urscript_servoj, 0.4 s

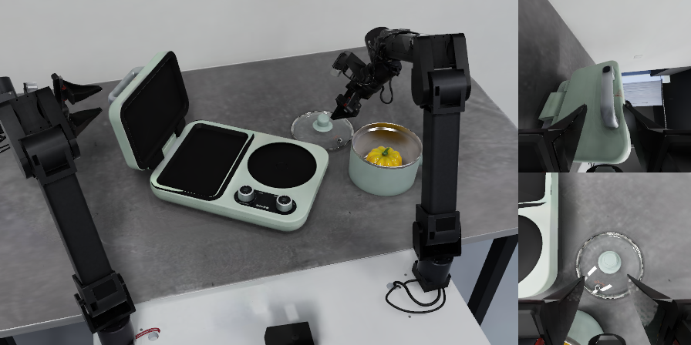R joints -7 113 88 -45 -31 -52, 456 -266 92, 30 44 -84, 79 -62 -4, 60. L joints 20 111 78 -9 85 -39, 452 287 216, 43 -90 -10, -6 -14 99, 52. Camera -630 192 963, 71 -17 -68, -23 -97 0
servoj([-0.1214, 1.9733, 1.5421, -0.7775, -0.5475, -0.9001]) # right
rq_move(83) # right
servoj([0.3540, 1.9429, 1.3651, -0.1624, 1.4755, -0.6823]) # left
rq_move(105) # left

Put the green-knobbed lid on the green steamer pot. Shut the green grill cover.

servoj([-0.1220, 1.9739, 1.5430, -0.7509, -0.5324, -0.8958]) # right
rq_move(80) # right
rq_move(102) # left
